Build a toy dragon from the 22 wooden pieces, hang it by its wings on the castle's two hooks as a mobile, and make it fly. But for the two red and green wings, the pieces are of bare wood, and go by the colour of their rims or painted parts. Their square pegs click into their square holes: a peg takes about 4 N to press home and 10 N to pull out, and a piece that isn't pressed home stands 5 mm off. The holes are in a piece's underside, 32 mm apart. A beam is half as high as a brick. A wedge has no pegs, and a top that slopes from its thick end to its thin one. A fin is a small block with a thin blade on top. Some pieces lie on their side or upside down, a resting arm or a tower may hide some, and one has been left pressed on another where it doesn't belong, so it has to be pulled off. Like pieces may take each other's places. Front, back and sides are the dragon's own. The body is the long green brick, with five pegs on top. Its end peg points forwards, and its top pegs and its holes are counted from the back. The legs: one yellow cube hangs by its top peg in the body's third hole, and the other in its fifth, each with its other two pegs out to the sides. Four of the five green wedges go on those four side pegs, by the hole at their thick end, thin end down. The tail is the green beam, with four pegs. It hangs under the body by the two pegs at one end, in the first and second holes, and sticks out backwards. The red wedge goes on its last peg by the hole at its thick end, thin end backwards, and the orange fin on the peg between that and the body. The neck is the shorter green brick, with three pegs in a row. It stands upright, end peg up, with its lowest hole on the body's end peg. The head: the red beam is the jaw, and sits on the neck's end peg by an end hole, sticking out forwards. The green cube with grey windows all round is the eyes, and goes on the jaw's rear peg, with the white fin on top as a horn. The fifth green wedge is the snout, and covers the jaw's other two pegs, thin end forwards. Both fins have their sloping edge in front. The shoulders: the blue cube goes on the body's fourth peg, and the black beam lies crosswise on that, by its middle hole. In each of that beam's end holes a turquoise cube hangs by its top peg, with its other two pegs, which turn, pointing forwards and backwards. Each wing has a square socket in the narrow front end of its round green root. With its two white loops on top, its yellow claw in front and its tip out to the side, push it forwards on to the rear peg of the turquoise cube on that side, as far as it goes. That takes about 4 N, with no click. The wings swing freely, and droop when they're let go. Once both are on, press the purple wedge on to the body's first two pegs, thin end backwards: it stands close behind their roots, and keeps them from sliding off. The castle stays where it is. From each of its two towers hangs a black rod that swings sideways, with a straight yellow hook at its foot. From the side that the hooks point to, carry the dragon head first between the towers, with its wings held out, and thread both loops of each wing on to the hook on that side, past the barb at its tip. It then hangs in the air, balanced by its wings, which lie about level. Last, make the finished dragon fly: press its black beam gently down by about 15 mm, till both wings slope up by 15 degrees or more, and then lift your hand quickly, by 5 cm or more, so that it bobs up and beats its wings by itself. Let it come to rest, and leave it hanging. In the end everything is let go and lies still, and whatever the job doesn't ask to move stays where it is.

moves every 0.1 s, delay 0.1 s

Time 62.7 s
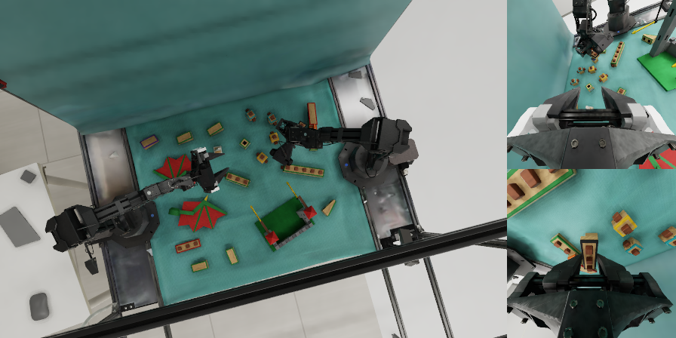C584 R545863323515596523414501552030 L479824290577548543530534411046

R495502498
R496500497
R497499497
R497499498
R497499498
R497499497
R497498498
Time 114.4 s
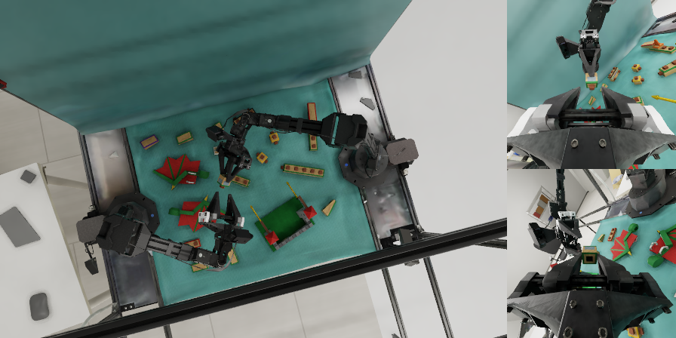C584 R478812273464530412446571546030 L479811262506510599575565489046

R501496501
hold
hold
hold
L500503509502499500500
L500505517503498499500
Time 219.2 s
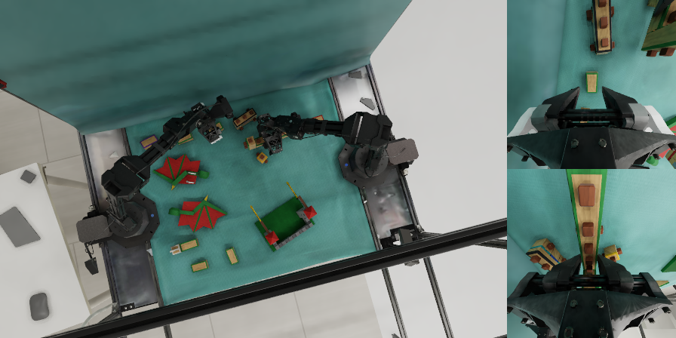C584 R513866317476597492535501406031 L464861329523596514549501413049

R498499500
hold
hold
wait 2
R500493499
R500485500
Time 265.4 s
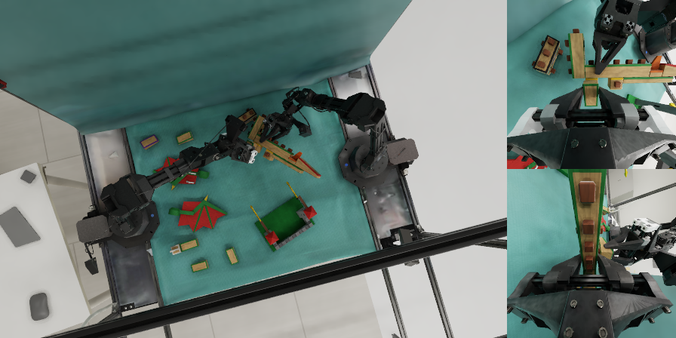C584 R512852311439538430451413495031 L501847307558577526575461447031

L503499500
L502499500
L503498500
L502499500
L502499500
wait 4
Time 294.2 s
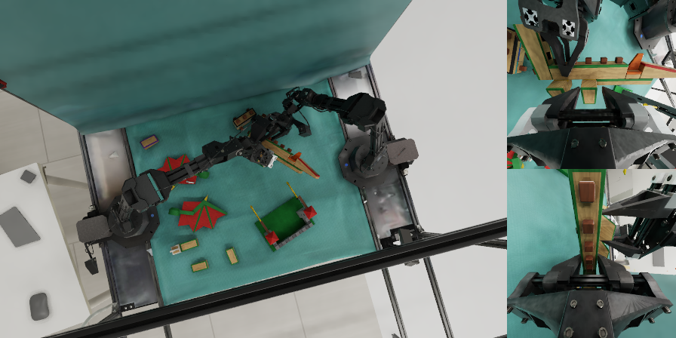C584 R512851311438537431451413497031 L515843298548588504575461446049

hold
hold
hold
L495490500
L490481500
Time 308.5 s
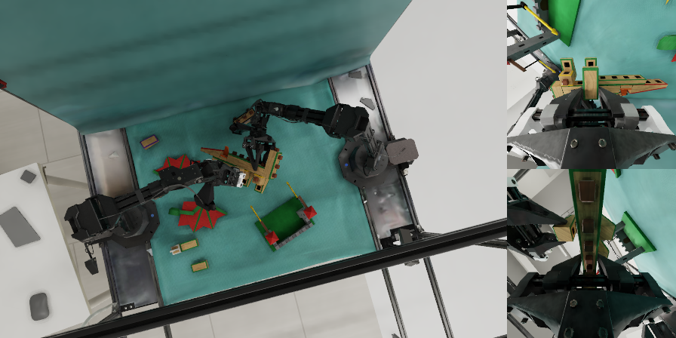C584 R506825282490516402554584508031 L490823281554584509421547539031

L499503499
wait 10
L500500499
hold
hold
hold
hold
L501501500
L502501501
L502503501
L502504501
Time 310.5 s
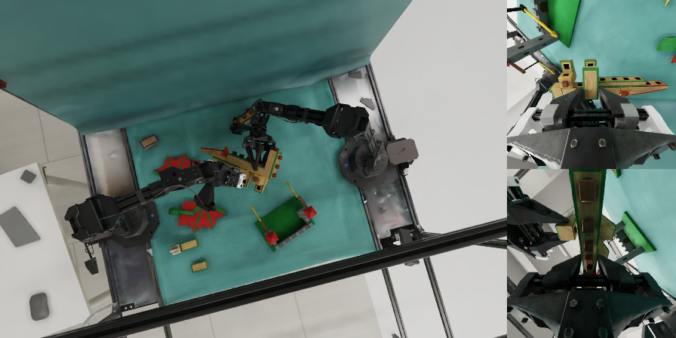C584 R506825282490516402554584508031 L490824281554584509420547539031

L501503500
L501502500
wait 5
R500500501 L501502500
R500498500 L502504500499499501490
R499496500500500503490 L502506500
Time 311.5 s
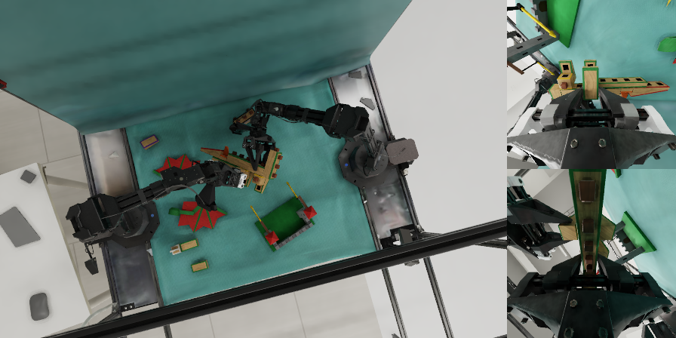C584 R506825282490516402554584508031 L491825281553584509420546539031

R498494500499500504490 L502507499499500502490
R497493500499500505490 L502508498
R497491500499500506490 L502509498
R497491500499501506490 L501509498
R497490500499501506490 L500509497
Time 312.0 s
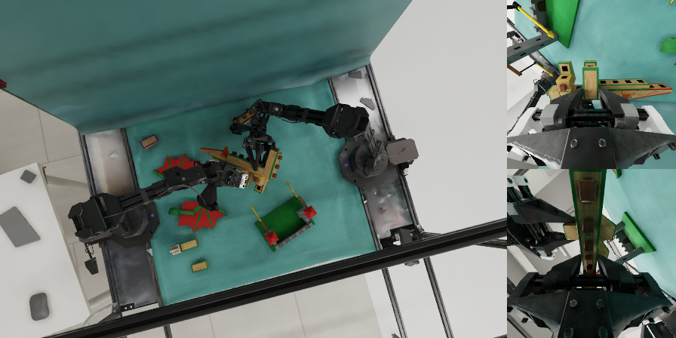C584 R506826281491516402553584509031 L492826281553584509420546539031

R496490500499501506490 L501508498
R496490500498501506490 L501507497
R497493500499501503490 L500504499
R499497501499501500490 L499500501
R499498501 L499500500499500500490
R499499501499501499490 L500498501
L499499501
hold
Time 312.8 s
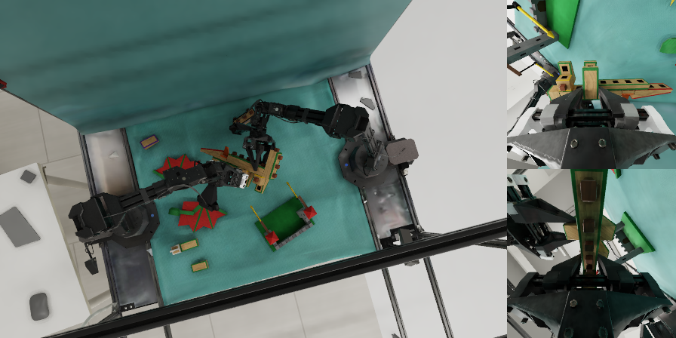C584 R507826281491516402553584509031 L492826281553584509420546538031

L499499502
L499499502
hold
hold
hold
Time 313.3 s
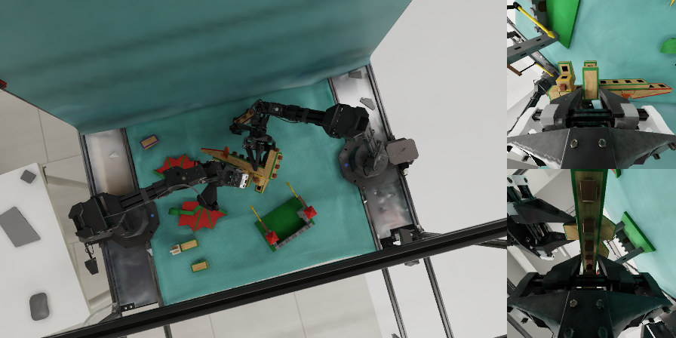C584 R506826281491516402554584509031 L492826281553584508420547538031

L500499501500499500520
L500500500500499500520
L500500500500499500516
R502502500
R502502500 L501498502
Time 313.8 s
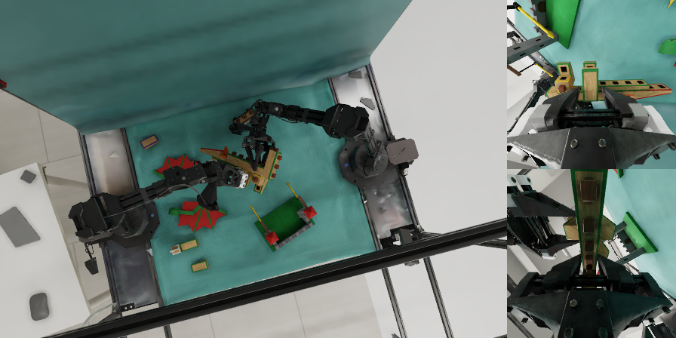C584 R506825281490515402553584507031 L492827281553585508420546538049

R502502500
R502501500
R501502501
hold
L495491499
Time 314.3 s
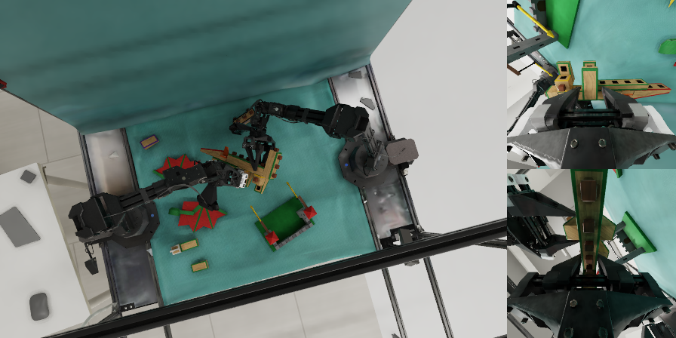C584 R506825281490516402553584508031 L492827281553585509420546537049

L490482498
L484474484500504501500
L481467471500507503500
L483477449499513506500
L486488432498517509500
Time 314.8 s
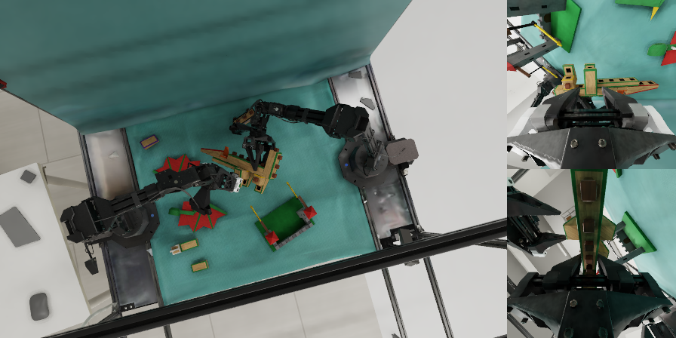C584 R506825281491516402554584508031 L486819272549587504420543543049

L483496424499520511500
L478499424500521512500
L470501428501521513500
L463503430502521514500
L469521435503520514500
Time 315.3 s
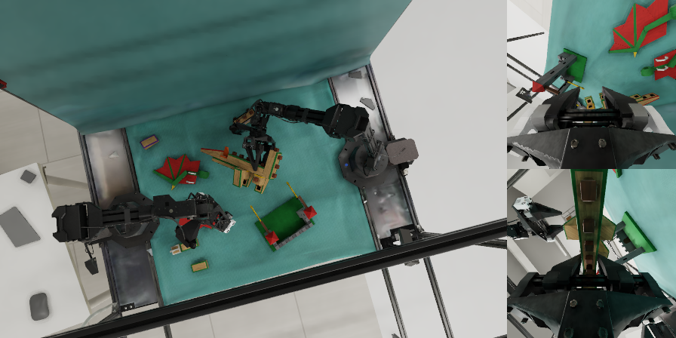C584 R506825281491516402554584508031 L477817239533594491431530566049

L478538439504519514500
L483552445505518513500
L485558447505518513500
L480560450506518512500
L475561452507518511500
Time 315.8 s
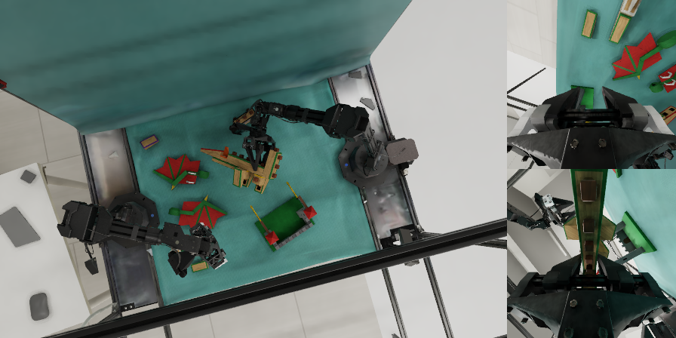C584 R506825281491516402554584508031 L471835214514599491448515584049

L471557458507517510500
L469553463507516509500
L472545473506513508500
L474539480505511506500
L481531490504507504500
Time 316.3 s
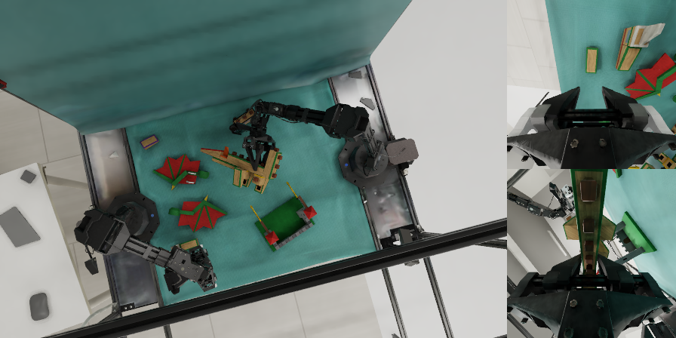C584 R506825281490516402554584508031 L461856197503600497466504594049

L486526497503504503500
L491517502502502503500
L493510503502501503500
L493506503502501502500
L493505503
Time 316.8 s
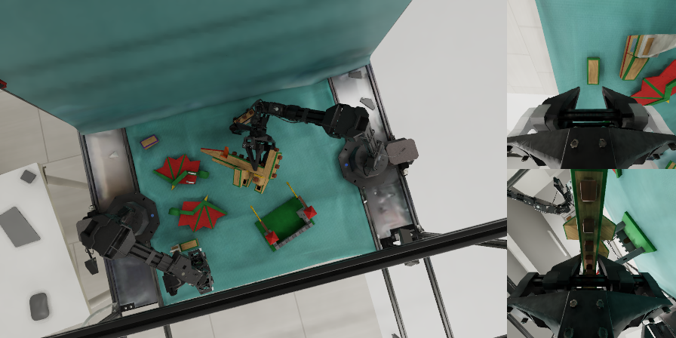C584 R506825281490516402554584508031 L459861196501600498468502595049

L493504503
L493504503
L495503502
L497502501
L498501501
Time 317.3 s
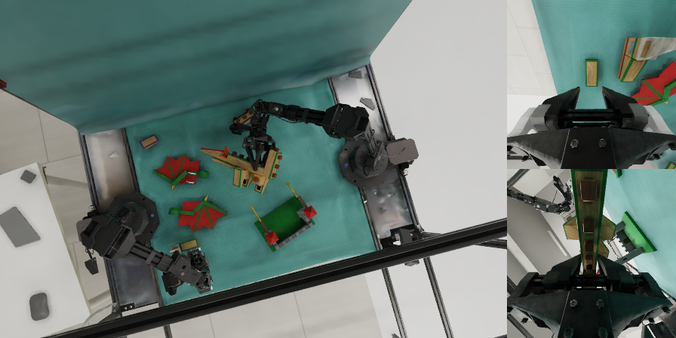C584 R506825281490516402554584508031 L458862196500600499469501595049

hold
hold
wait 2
L499509501500501501500
L498517500
L498523501
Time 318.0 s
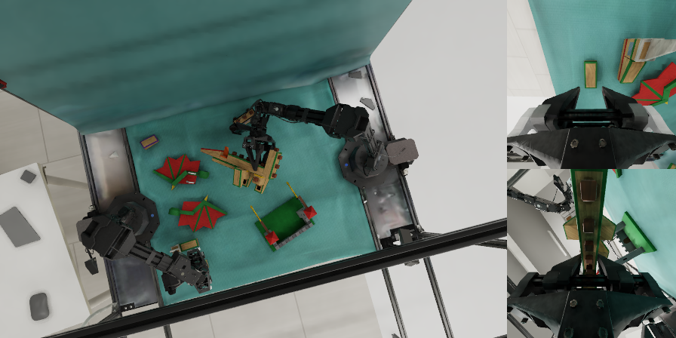C584 R506825281490516402554584508031 L457865196499600500470500595049

L499524501
L500520500
L501515500
L500509500
L500504500
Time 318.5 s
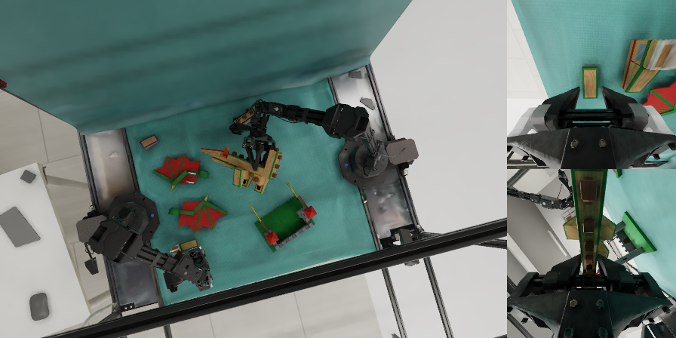C584 R506825281490516402554584508031 L457872197499600500470500595049

hold
hold
hold
L500501500500500500460
L500501501500500500460
L500500500500500500465
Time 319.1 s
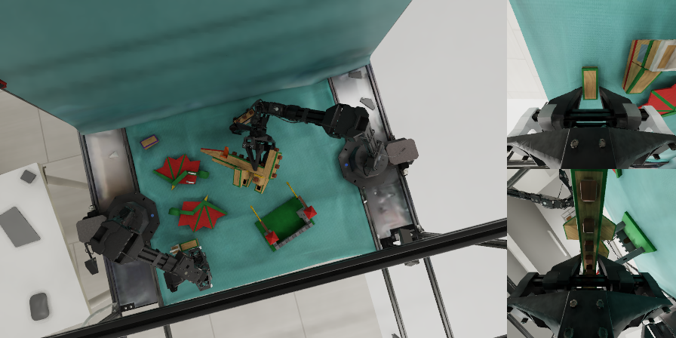C584 R506825281490516402554584508031 L457873196499600500470500595031

L500500500500500500470
L500500500500500500470
L500501500500500500470
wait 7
L501490500
L501480500
L510462504499497498490
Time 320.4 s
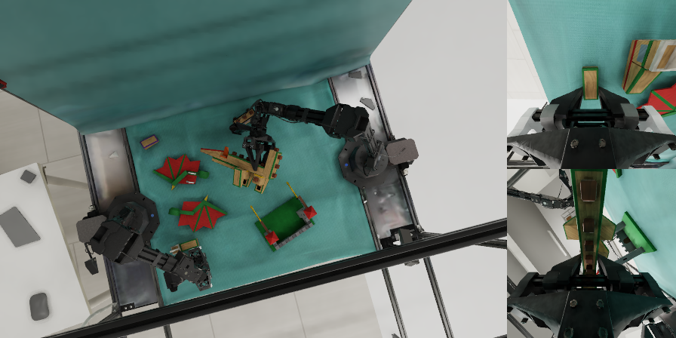C584 R506825281490516402553584508031 L456872197498600501470499595031

L522448506497494496490
L534439514495489493490
L541435522494486491490
L541432527494484490490
L537430530494484490490
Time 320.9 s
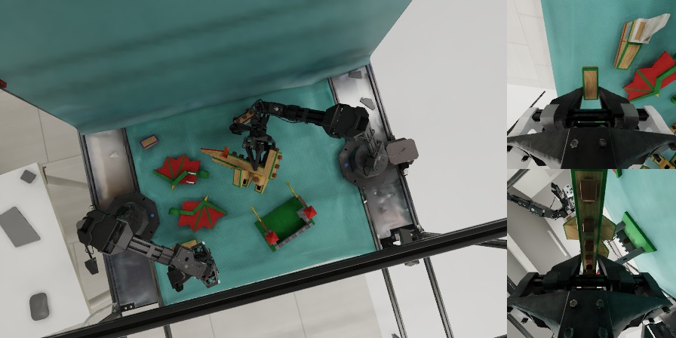C584 R506825281490516402553584508031 L468849204506600496456506590031

L531429534495485490490
L527427536495485490490
L520427539495485489490
L514427540495485489490
L517436546496484487490
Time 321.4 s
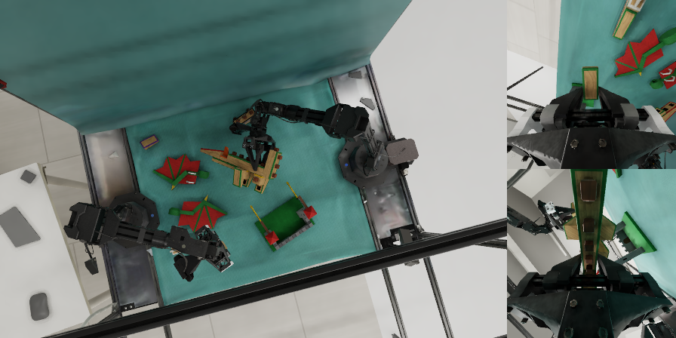C584 R506825281490516402553584508031 L477822221519598492439518577031

L522446551496483486490
L531464559497481485490
L537479563497480485490
L538487567499480485490
L535490569499480485490
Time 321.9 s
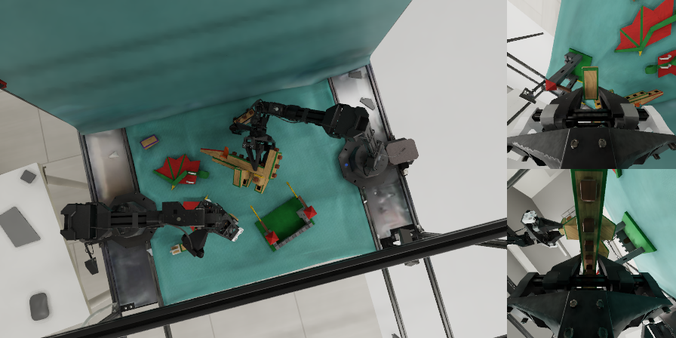C584 R506825281490516402553584508031 L489811246538592497425533557031

L529490567500482486490
L523490564501484487490
L520494551501487489490
L519499541501490491490
L517503524501495494490
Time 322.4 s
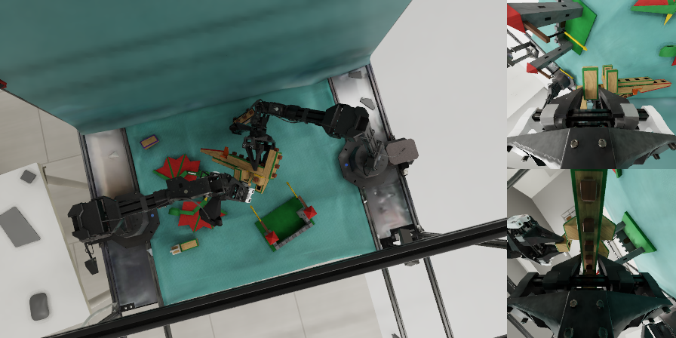C584 R506825281490516402553584508031 L497812271551586507419544539031

L515503513501497496490
L510498506500498497490
L506493503501499497490
L505491502500499497490
L504490502500499497490
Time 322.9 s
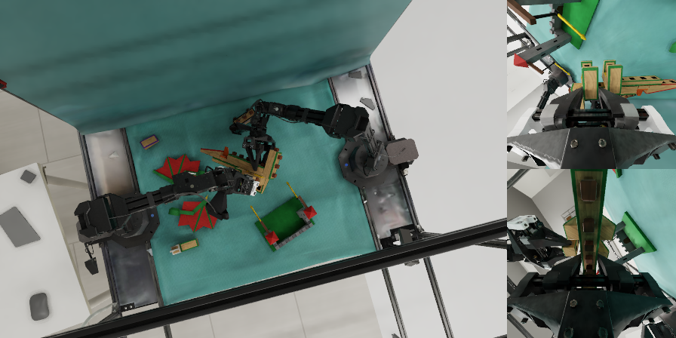C584 R506825281490516402553584508031 L500816274552585508419545538031

L504490502
L503490502
L503491502
L501494502
L501496502
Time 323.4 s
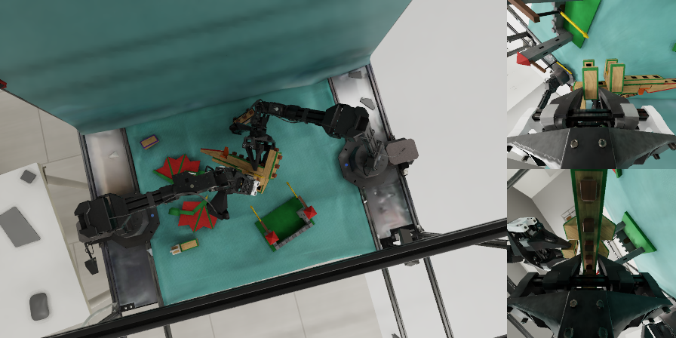C584 R506825281490516402553584508031 L501814274553584508420546538031

L500497501
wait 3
L502501499
L505504498
L505505498
L504506499
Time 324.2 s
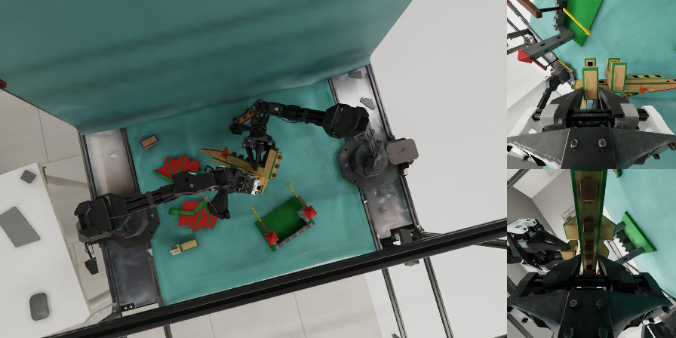C584 R506825281490516402553584508031 L502813275554583509420548537031

L503506499
L502506499
L502505498
L502505498
L502505498
L501505498
L501503498
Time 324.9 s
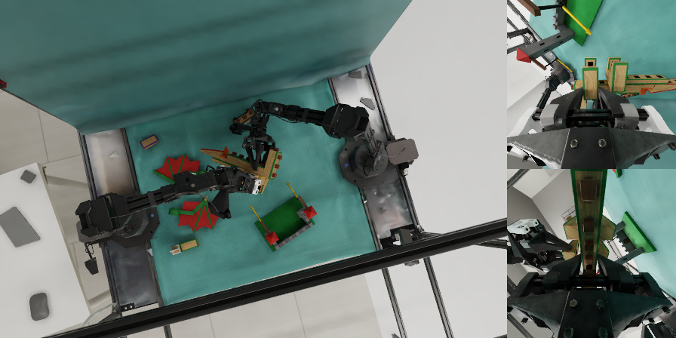C584 R506825281490516402553584508031 L502815275554584509420548537031

L501502499
L501502498
hold
hold
hold
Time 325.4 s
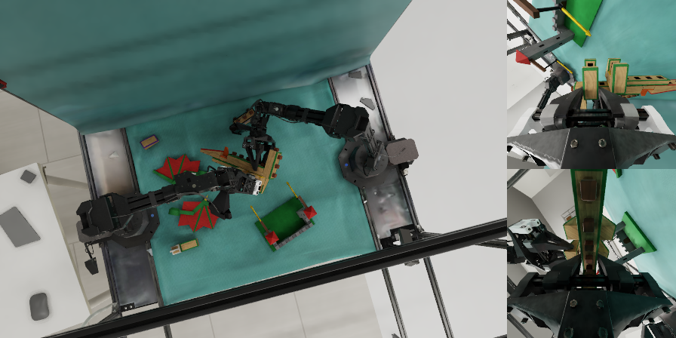C584 R506825281490516402553584508031 L503815274554584509420547538031

hold
hold
hold
L500501500
L499502499
hold
L499502499
hold
hold
hold
hold
L499501500
hold
hold
L499501500
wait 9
L501502500
L502503499
L502504500
L503505500
L503505500
L503504500
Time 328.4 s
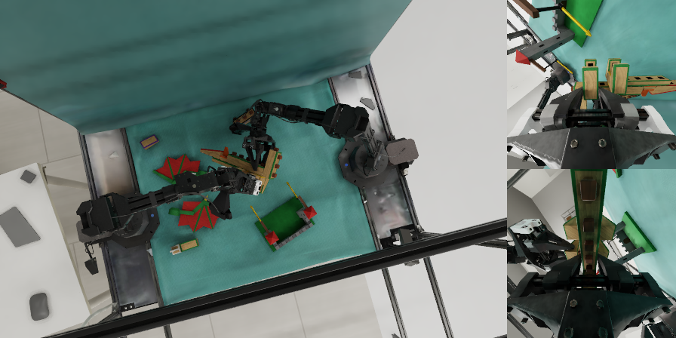C584 R506825281490516402553584508031 L503816275554584509420547537031

L502503500
L502503500
L502503500
L501502500
hold
hold
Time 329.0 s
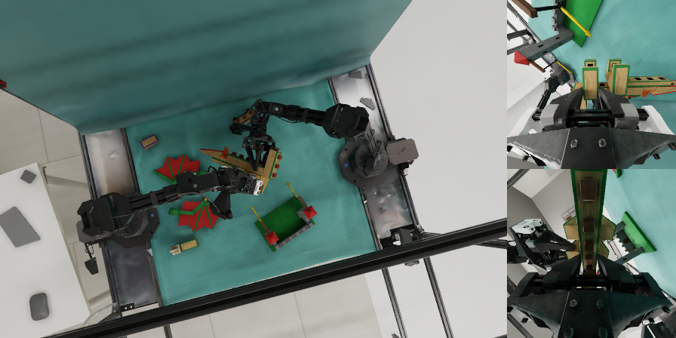C584 R506825281490516402553584508031 L503816274554584509420547537031

hold
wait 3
R500499500 L501502500499501500490
R500499500 L502504500498501501490
R499497500 L503507499
R498495501499501501490 L503508499
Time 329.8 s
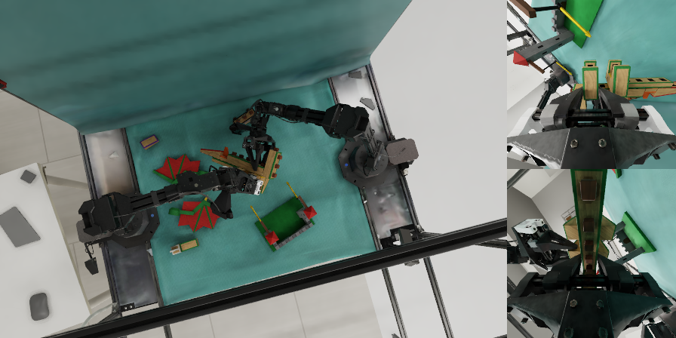C584 R506826281490516402554584508031 L504818275554584508420548537031

R498492501 L503509499499501502490
R497491500 L503509498
R497490500 L502509498
R497490501498501502490 L501508497
R496490501498501502490 L501509498
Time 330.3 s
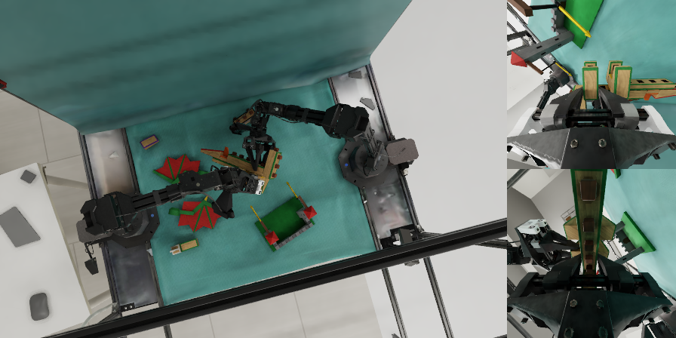C584 R506826281491516402554584509031 L505819275554584507420548537031

R496490500498501502490 L501509498
R497493500 L500505499
R498496500499501501490 L500500499500501501490
R499498500 L500499499
R500499500500500501490 L500498500500500500490
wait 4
L500499500500500500520
L500499500500500500520
L500499500500500500516
hold
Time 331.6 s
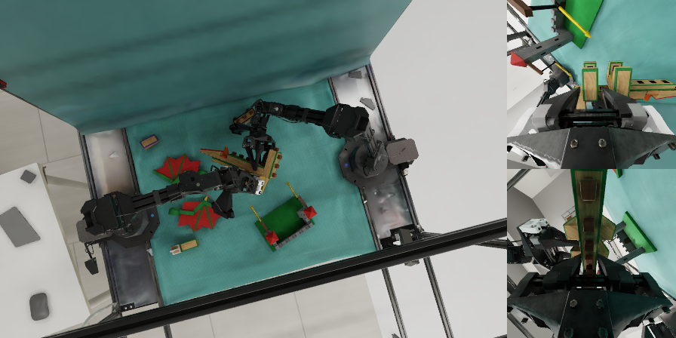C584 R506825281490515402553584508031 L505819275553584507420547537049

hold
L501498500
hold
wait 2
L495491499
L490482499
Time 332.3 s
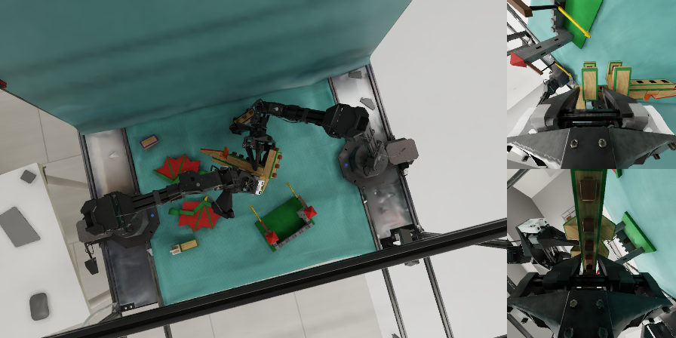C584 R506825281490516402553584508031 L504819275553585507420547537049

L483478485497498501500
L478478472495497503500
R500497499504499498490 L478497451491496507500
R501495498507497495490 L479517436489495511500
R499489496514496493490 L475529430489493514500
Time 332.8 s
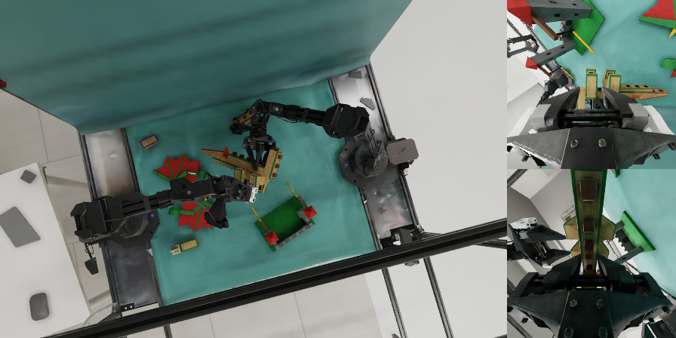C584 R507826282492519402556582512031 L497814261547588502415545526049

R497484495520496492490 L470532431490493516500
R496479495525497492490 L463532437492492516500
R495476496527499492490 L458532439494491517500
R492473500528504494490 L453531444497490517500
R490471503529507495490 L448531446499489517500
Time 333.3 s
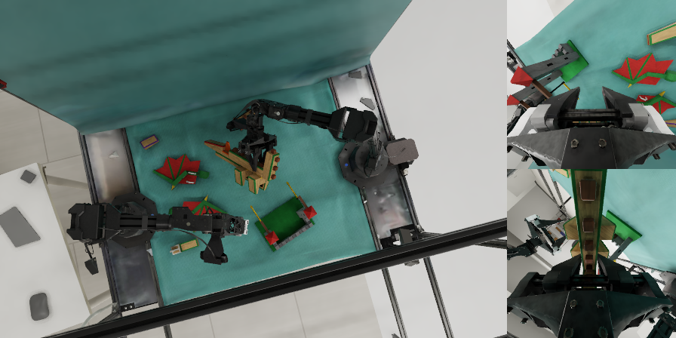C584 R506818282500552415568563538031 L483827231526596495404526506049

R490486503529509495490 L442530452502488517500
R489502502528509494490 L439529458504488517500
R490528500527507491490 L434528465508488516500
R491546500527505489490 L430528471511487514500
R491557501528504489490 L431525480513488512500
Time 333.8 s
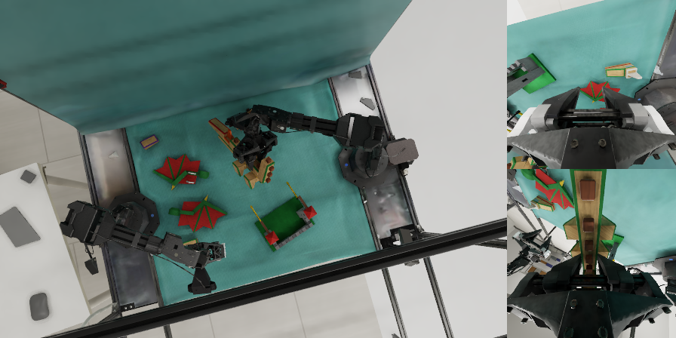C584 R504822284501582443580534550031 L457838211504600504401505484049

R491562502529503490490 L434523488514488510500
R492558503528502492490 L444521498514490507500
R492555504527501494490 L452520503513492505500
R494549504519501496490 L468519507510496503500
R496544503513500498490 L478519509507499502500
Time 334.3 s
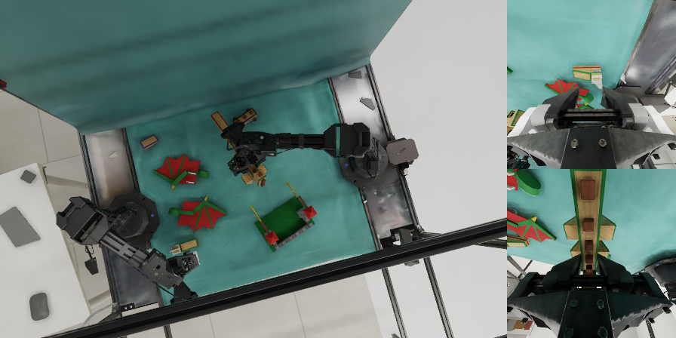C584 R502843286510597476583505555031 L435846207494598520405500468049

R498534503507501498490 L489513508504500501500
R499528502505501499490 L493509507503500501500
R500519501503501499490 L495505506
R499513499503501499490 L495505505502501502500
R500510499 L495504504
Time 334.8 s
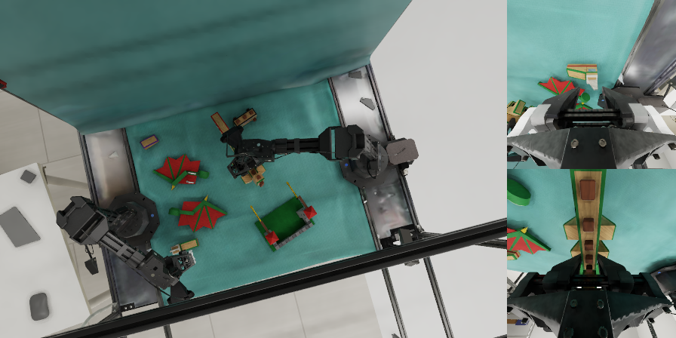C584 R501850287511597480583502555031 L433848208494597522406501467049

R499509500 L495504505
R499508499 L497503504
R499509499 L498502503
R499507499
R499503500
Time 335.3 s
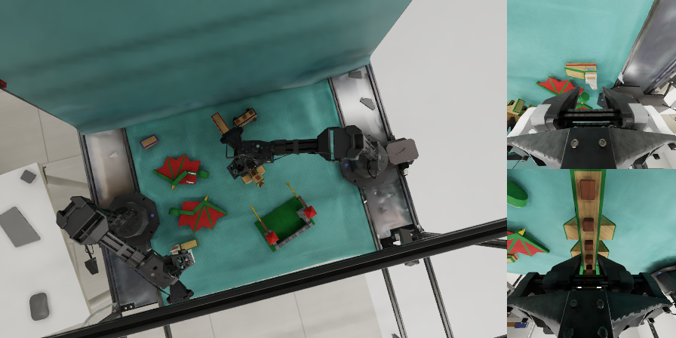C584 R501852286511598482583501555031 L432849209493597523405501468049

hold
hold
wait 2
R500505500
R500507500500500501490
R501510501
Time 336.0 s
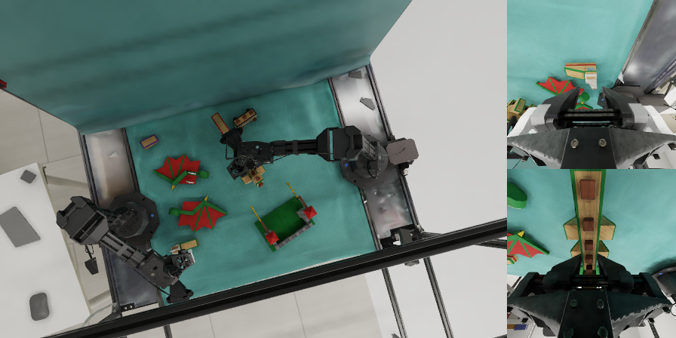C584 R501854287511598482584501555031 L432849209493597523405500468049

R502509501501499501490
R502509501
R501509500
R501508499
R501506499
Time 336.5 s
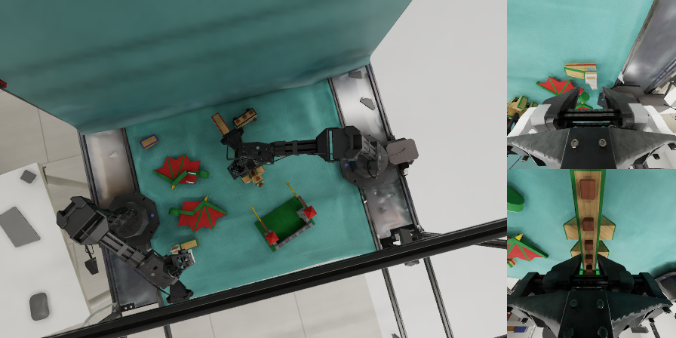C584 R501857287510598483584501554031 L432849209493597523405500468049

R502503499
hold
hold
hold
hold
hold
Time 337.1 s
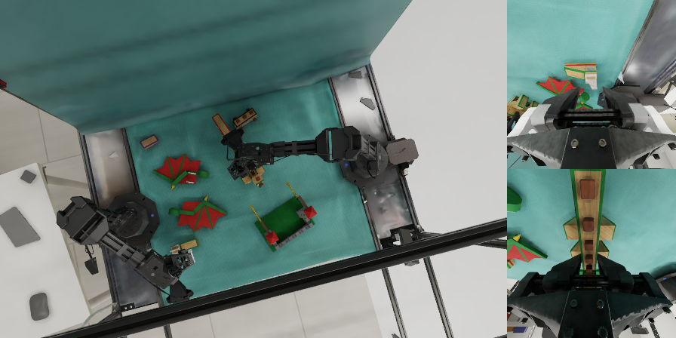C584 R501858287510598483584501555031 L432849209493597523405500468049

hold
hold
R500500500500500500519
R500500500500500500519
R500500500500500500516
hold
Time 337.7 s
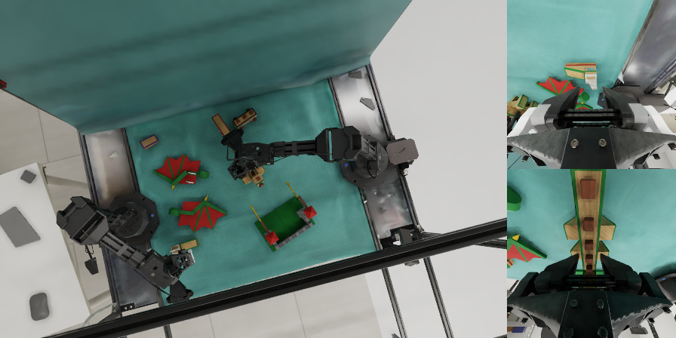C584 R501858287510598483583501555048 L432849209493597523405500468049

hold
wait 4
R499489502
R497479503500501500500
R492465514503510500500
R486456526506518500500
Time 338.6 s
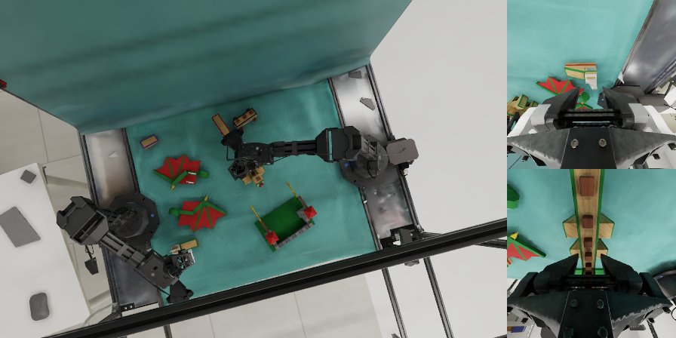C584 R502854287512598484585498553048 L432849209493597523405500468049

R485460538510529500500
R485469546512536499500
R486476548513539500500
R487480548514540500500
R488492549514540499500
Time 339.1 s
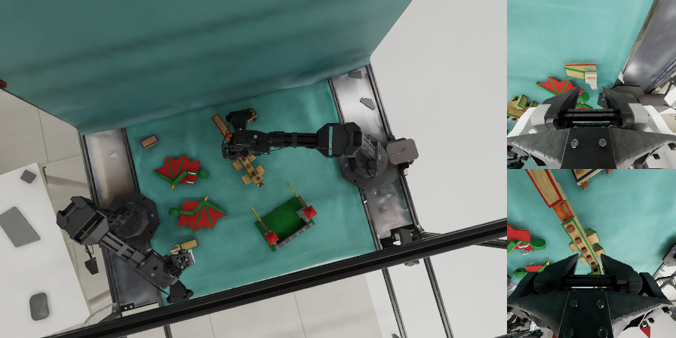C584 R497841304509600496600491502048 L432849209493597523405500468049

R488502550513540498500
R487513553513540497500
R487521553513540497500
R490524552513538497500
R492523549512536498500
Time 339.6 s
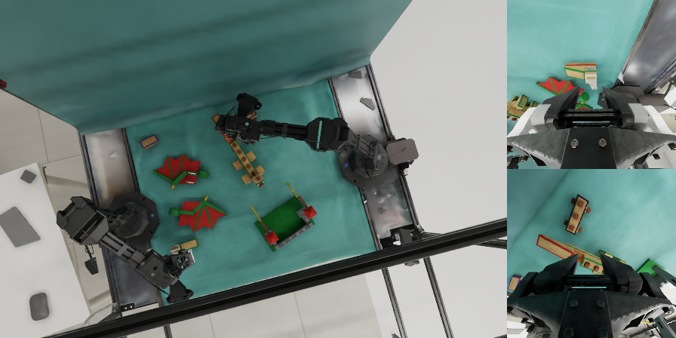C584 R493847323515599508582492443048 L432849209493597523405500468049

R496522542511530498500
R499521537510525499500
R501519527507517499500
R501516520505510500500
R500509513503505500500
